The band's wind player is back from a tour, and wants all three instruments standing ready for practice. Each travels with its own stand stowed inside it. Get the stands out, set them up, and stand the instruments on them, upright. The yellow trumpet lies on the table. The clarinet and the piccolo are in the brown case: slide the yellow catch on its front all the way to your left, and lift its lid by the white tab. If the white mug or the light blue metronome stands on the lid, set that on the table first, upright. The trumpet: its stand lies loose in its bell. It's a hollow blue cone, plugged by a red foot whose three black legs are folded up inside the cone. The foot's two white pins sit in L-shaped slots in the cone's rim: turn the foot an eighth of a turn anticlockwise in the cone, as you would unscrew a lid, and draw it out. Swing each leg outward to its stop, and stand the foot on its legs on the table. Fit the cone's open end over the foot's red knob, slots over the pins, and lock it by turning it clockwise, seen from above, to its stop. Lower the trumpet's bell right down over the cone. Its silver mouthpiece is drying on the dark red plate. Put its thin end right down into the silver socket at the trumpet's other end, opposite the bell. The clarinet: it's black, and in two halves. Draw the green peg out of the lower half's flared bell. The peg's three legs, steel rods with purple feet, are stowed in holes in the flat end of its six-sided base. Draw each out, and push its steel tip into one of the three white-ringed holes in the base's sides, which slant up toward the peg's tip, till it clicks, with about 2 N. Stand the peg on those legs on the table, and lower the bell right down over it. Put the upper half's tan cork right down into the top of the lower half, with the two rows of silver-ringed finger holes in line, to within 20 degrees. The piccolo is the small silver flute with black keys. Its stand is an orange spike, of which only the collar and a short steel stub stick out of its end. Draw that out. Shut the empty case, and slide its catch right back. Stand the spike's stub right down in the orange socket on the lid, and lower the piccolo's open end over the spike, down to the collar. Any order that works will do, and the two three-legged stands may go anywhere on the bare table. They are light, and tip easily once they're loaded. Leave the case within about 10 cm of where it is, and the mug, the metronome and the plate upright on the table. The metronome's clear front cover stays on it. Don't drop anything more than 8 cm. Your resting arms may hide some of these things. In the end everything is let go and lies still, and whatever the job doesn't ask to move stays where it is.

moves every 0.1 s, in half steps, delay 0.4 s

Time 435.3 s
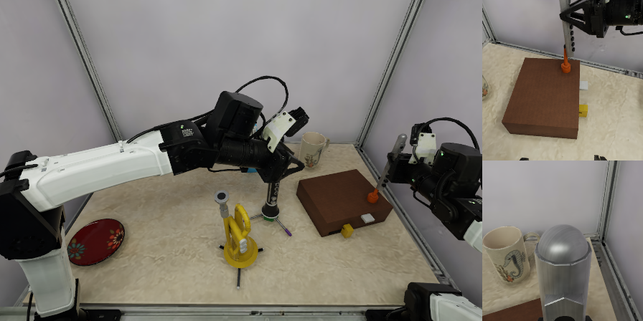C540 R604591377505519598600503495021 L530576347583545533537500407035

R501468503511500499490
R502474501509500499490
R500484500
hold
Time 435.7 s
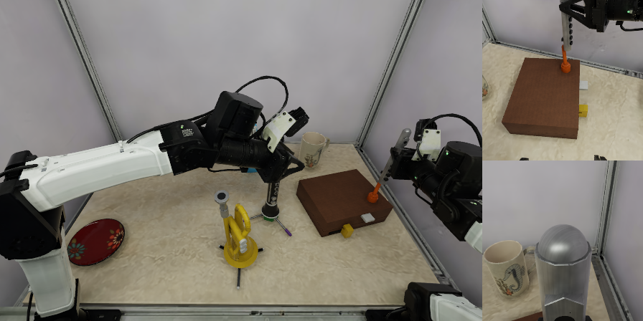C540 R604587378505513599600502495021 L530576347583545533537500407035

R498506499
R498510499
R500510500
R498510499
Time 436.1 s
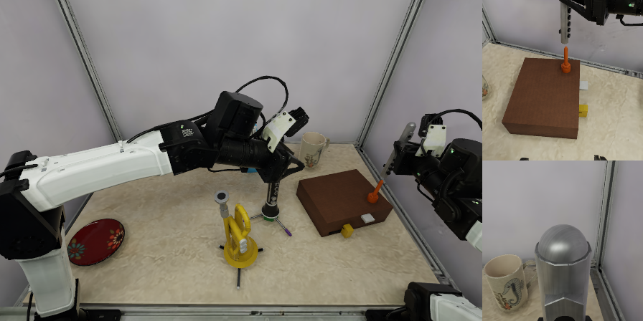C540 R605582378505507600600501495021 L530576347583545533537500407035

R498510499
R498510499
R500510500
R500508500
R500506500
R500506500
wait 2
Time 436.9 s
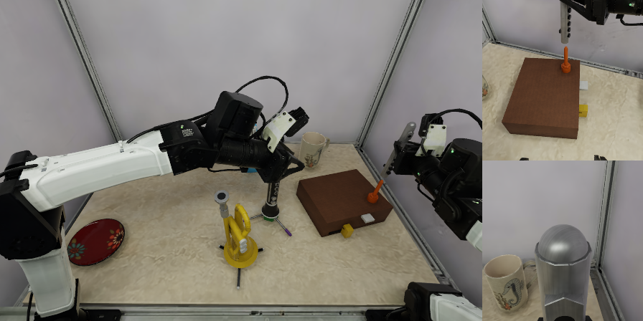C540 R605582378505508600600501495021 L530576347583545533537500407035

hold
R500506500
R501510498
R499516496
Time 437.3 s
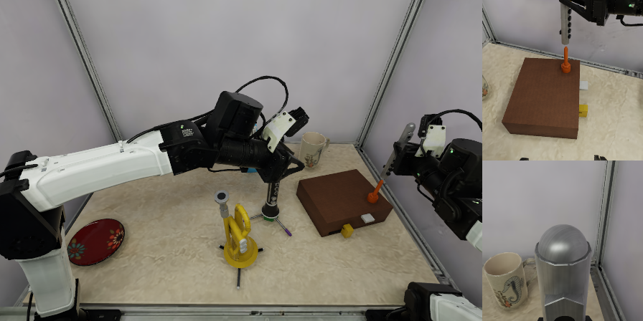C540 R605583378505508600600501495021 L530576347583545533537500407035

R499520496
R499522496
R501524498
R500520500
R500518500
R500516500
R500518500
R500514500
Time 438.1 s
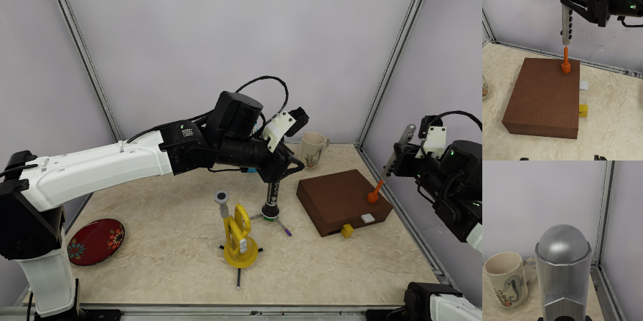C540 R605583377505508600600501495021 L530576347583545533537500407035

R500506500
hold
R500492500
R500496500
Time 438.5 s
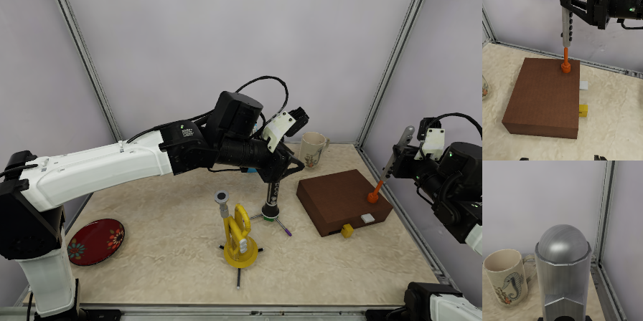C540 R605585377505509599600501495021 L530576347583545533537500407035

hold
hold
hold
hold
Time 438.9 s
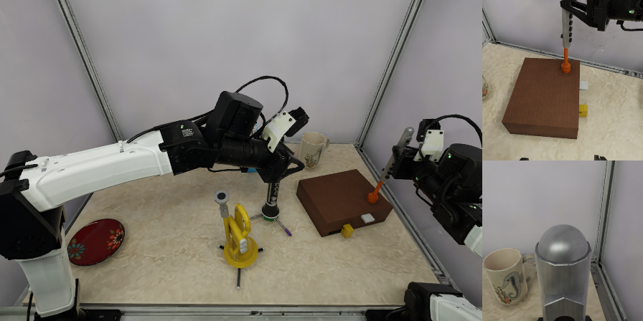C540 R605585377505508600600501495021 L530576347583545533537500407035

R499506502
R499508502
R499510502
R500510500
R497510501
R497510501
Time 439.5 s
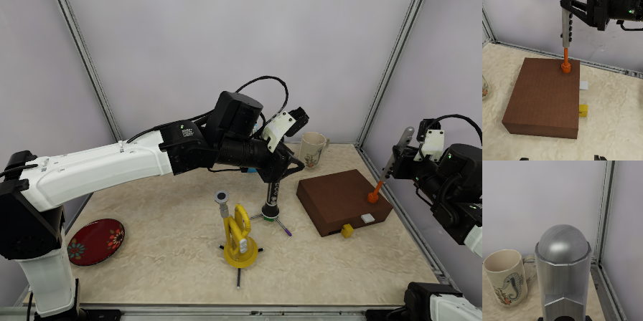C540 R605585377505508600600501495021 L530576347583545533537500407035

R497508501
R497506501
R497506501
R497506501
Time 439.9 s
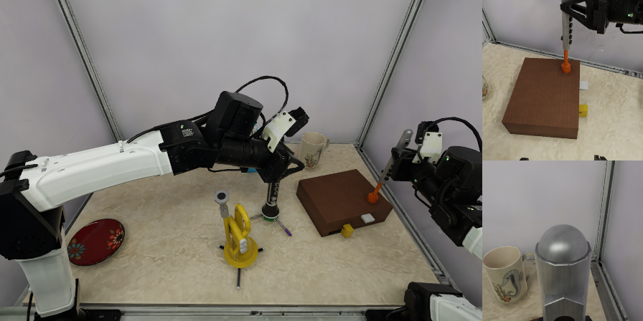C540 R605587377505509599600501495021 L530576347583545533537500407035

R497510501
R497514501
R497510501
R497510501
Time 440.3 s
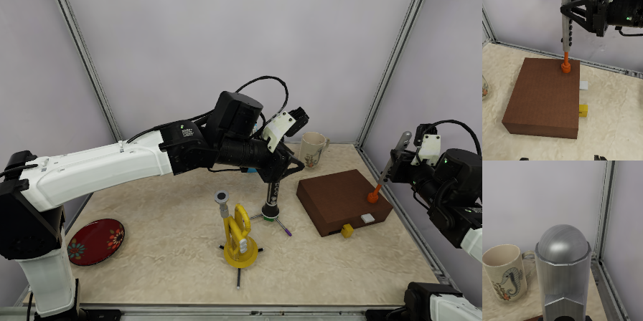C540 R605589377505509599600501495021 L530576347583545533537500407035

R497508501
R497510501
R497514501
R499514502
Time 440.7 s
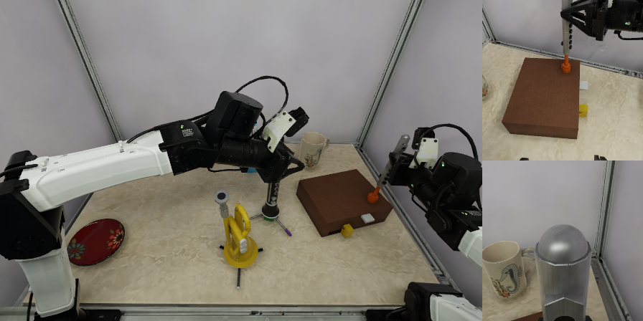C540 R605591377505509599600501495021 L530576347583545533537500407035

R499512502
R499514502
R501514503
R501514503
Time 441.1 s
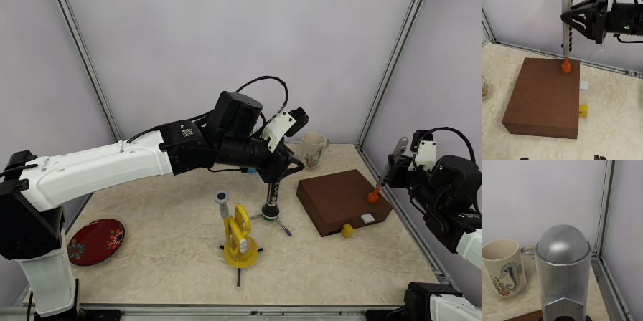C540 R605593377505509599600501495021 L530576347583545533537500407035

R501516503
R501518504
R501518504
R501520504
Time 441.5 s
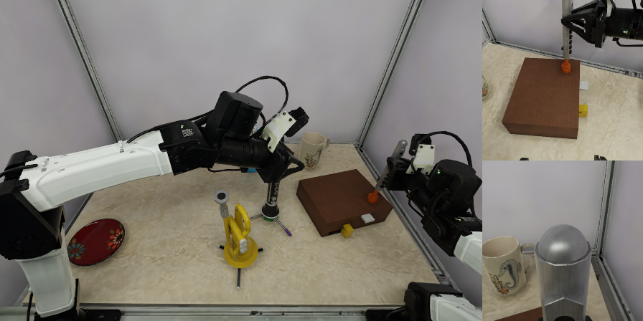C540 R605595377505508600600501495021 L530576347583545533537500407035

R501520504
R501518504
R501520504
R501520504
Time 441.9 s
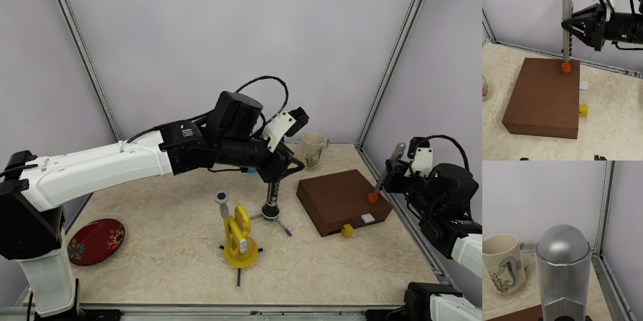C540 R605597377505508600600501495021 L530576347583545533537500407035

R501520504
R501520504
R501520504
R499518502
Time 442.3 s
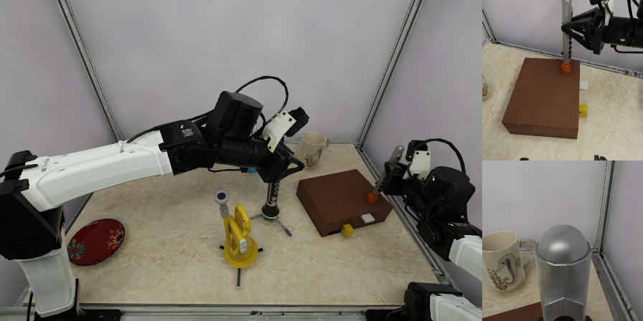C540 R605600377505508600600501495021 L530576347583545533537500407035

R499514502
R499510502
R501510503
R501510503
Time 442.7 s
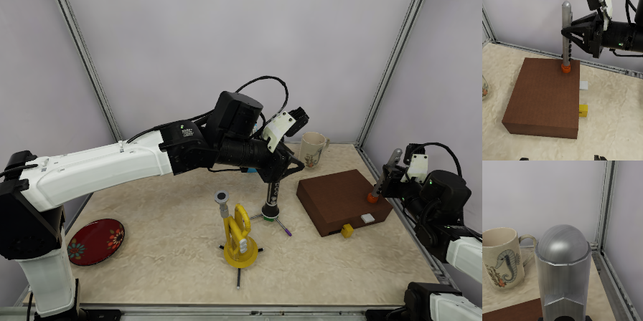C540 R605602377505508600600501495021 L530576347583545533537500407035

R501510504
R499510504
R499510502
R500510500
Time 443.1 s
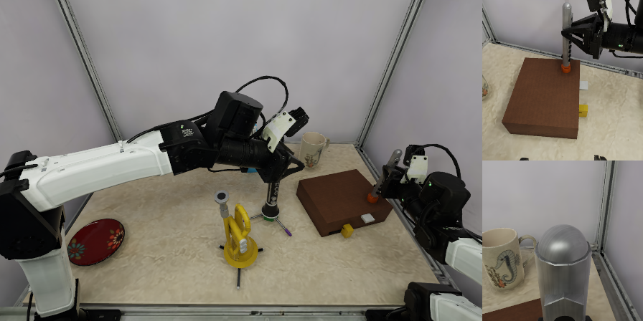C540 R605602377505507600600501495021 L530576347583545533537500407035

R502508501
R500508500
R500508500
R499508502
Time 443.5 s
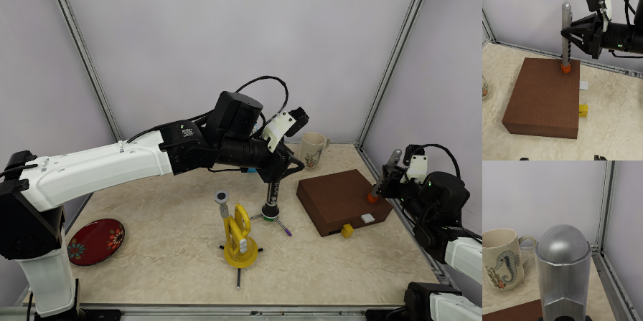C540 R605602377505507600600501495021 L530576347583545533537500407035

R500508500
R500508500
R500500500500500500490
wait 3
R500500500500500500535
R500500500500500500535
R500500500500500500526
R501496498
R501496498
R501496498
R499482485
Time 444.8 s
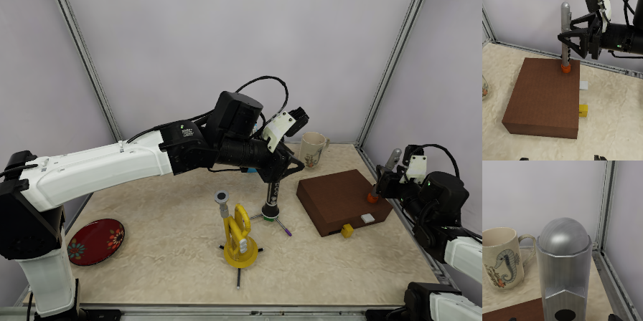C540 R605603377505507600600501495055 L530576347583545533537500407035

R497466472
R496454461
R497448459
R498452461
R498462461494500500500
R498476468491500501500
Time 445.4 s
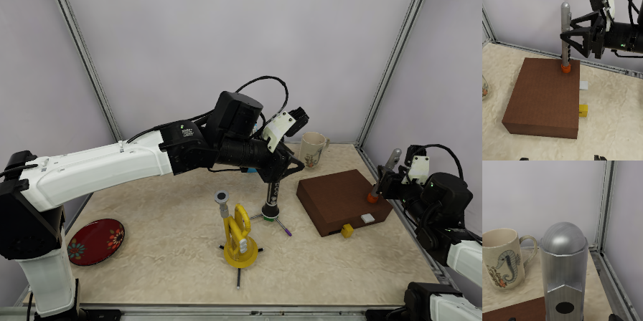C540 R604600374505505600600501495055 L530576347583545533537500407035

R498482474491500501500
R499492485491500501500
R500496494492500499500
hold
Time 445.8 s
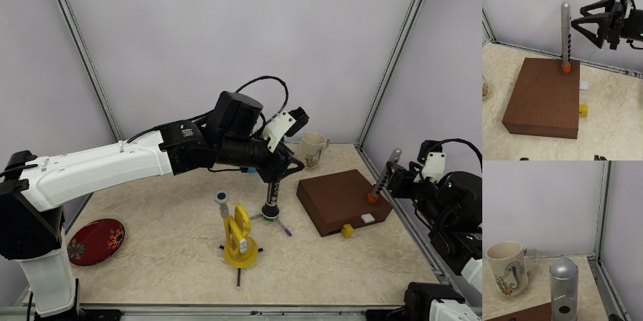C540 R604591368505503600600501495055 L530576347583545533537500407035

R501492498
R501486498
R500482500
R500484500
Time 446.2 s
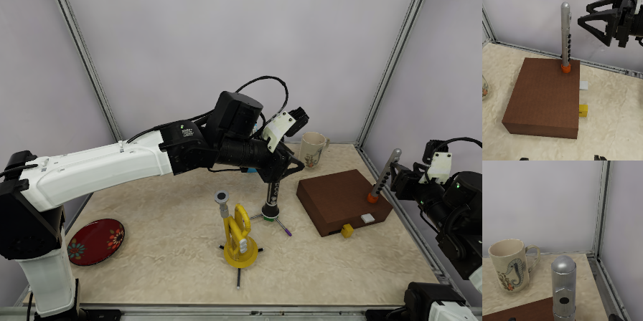C540 R604591366505506600600501495055 L530576347583545533537500407035

R500492500
hold
R499504502
hold
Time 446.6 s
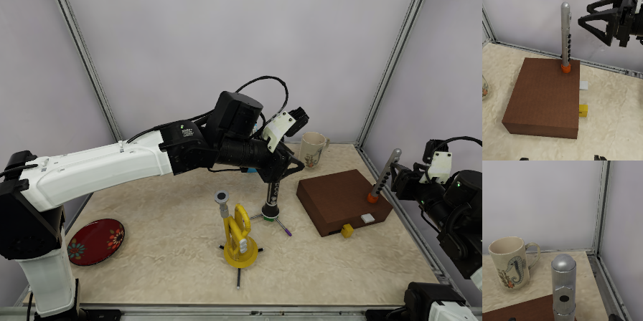C540 R604590365505506600600501495055 L530576347583545533537500407035

hold
hold
hold
hold
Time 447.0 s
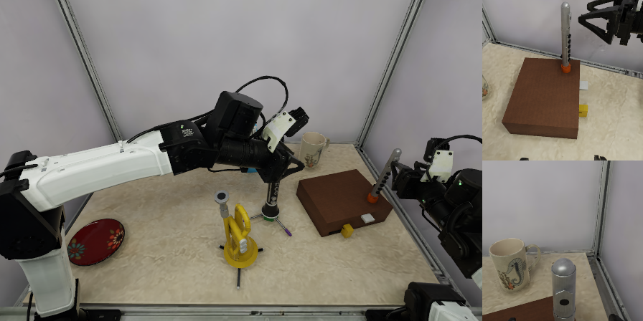C540 R604590366505506600600501495055 L530576347583545533537500407035

hold
hold
hold
hold
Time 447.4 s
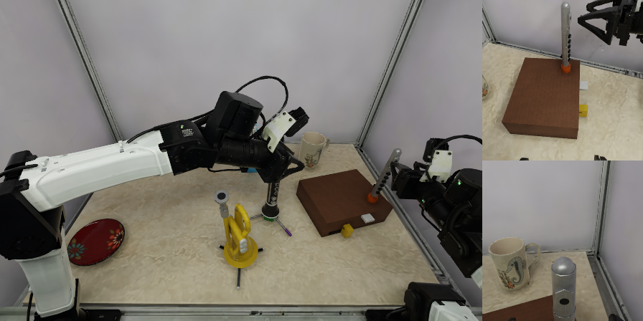C540 R604590366505507600600501495055 L530576347583545533537500407035

hold
hold
hold
hold
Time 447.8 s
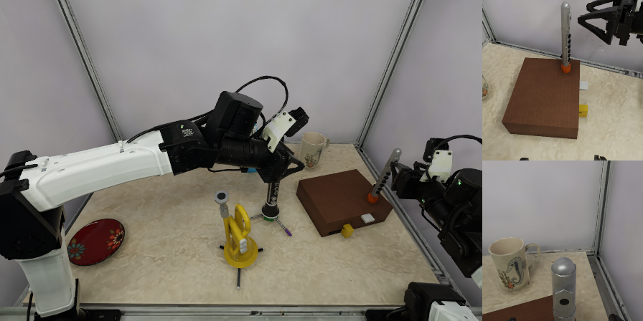C540 R604590366505507600600501495055 L530576347583545533537500407035

hold
hold
hold
hold
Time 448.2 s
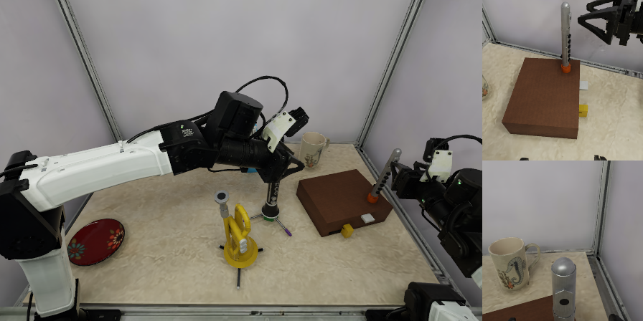C540 R604590366505507600600501495055 L530576347583545533537500407035

done
